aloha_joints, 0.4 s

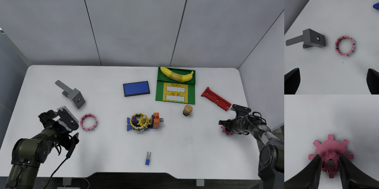R joints -16 107 -50 -1 23 -2, 336 -400 27, 25 -6 -97, -24 -97 0, 23. L joints -3 52 -49 1 55 45, 243 285 264, 58 -2 -81, -62 -66 -42, 89. Camera 17 27 952, 46 0 -89, 3 -100 2
[-0.058, 0.906, -0.854, 0.009, 0.953, 0.782, 0.89, -0.273, 1.868, -0.876, -0.013, 0.397, -0.035, 0.23]

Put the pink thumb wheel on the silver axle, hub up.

[-0.058, 0.906, -0.854, 0.009, 0.953, 0.782, 0.90, -0.236, 1.793, -0.943, -0.008, 0.533, -0.056, 0.00]
